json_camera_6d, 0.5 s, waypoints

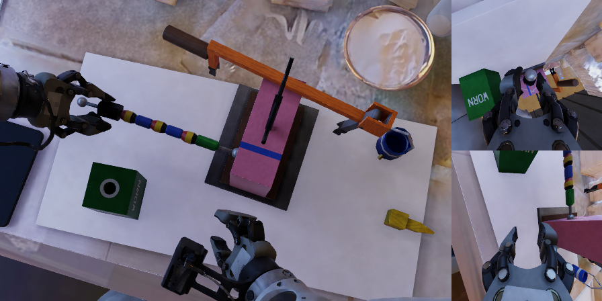R -4 116 797, -42 -44 79, 38 -88 -29, 43. L -188 -65 818, 71 8 70, 26 -95 -15, 27. Camera 864, 0 -20 -98
{"right": {"position": [-0.004, 0.116, 0.797], "rotation": [-0.824, -0.182, -0.536, 0.381, -0.878, -0.288], "gripper": 0.043}, "left": {"position": [-0.188, -0.065, 0.818], "rotation": [-0.659, -0.288, 0.695, 0.262, -0.954, -0.148], "gripper": 0.027}}

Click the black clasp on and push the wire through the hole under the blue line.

{"right": {"position": [-0.004, 0.116, 0.797], "rotation": [-0.824, -0.182, -0.537, 0.382, -0.878, -0.288], "gripper": 0.044}, "left": {"position": [-0.177, -0.061, 0.817], "rotation": [-0.659, -0.290, 0.694, 0.270, -0.952, -0.141], "gripper": 0.000}}
